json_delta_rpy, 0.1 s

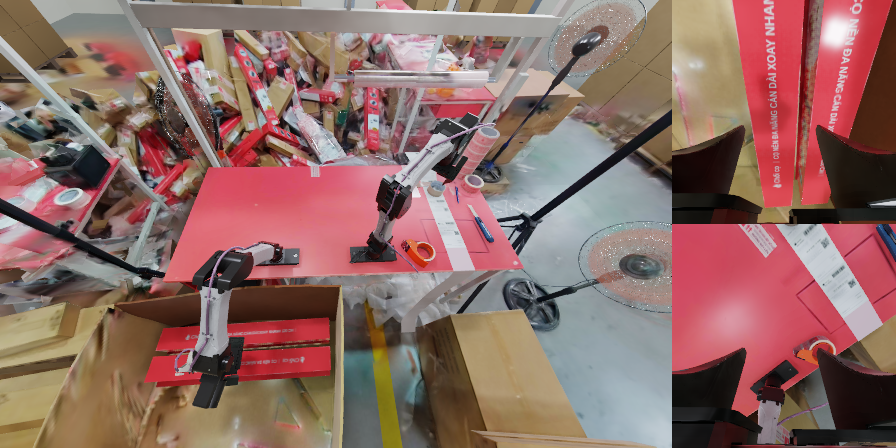R 181 -433 325, 38 -33 -86, -65 -76 0, 87. L -385 326 -14, 4 33 -94, 100 0 5, 87. Camera -415 1 902, 55 -6 -83, -5 -100 3

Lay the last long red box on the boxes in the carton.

{"left": {"position": {"x": 4.2, "y": -1.3, "z": 22.2}}}
